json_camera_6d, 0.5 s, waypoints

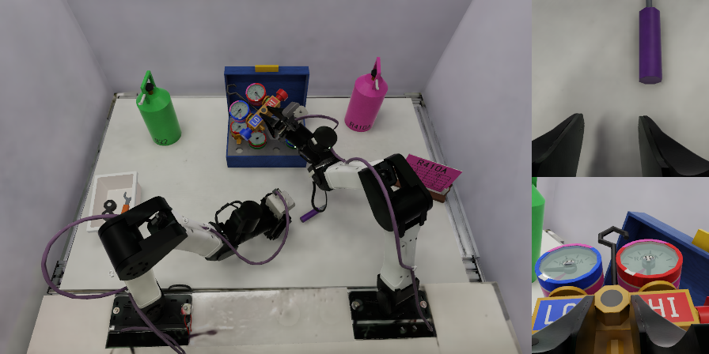R 3 -179 942, -74 -67 9, 67 -73 13, 22. L 54 113 978, 75 -26 60, 57 73 -39, 34. Camera 939, 0 -52 -85
{"right": {"position": [0.003, -0.179, 0.942], "rotation": [0.020, -0.152, -0.988, 0.674, -0.728, 0.126], "gripper": 0.022}, "left": {"position": [0.054, 0.113, 0.978], "rotation": [0.338, -0.633, -0.696, 0.566, 0.728, -0.387], "gripper": 0.034}}

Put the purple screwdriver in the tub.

{"right": {"position": [0.003, -0.179, 0.942], "rotation": [0.020, -0.152, -0.988, 0.674, -0.728, 0.126], "gripper": 0.000}, "left": {"position": [0.117, 0.102, 0.974], "rotation": [0.128, -0.591, -0.797, 0.549, 0.711, -0.439], "gripper": 0.034}}
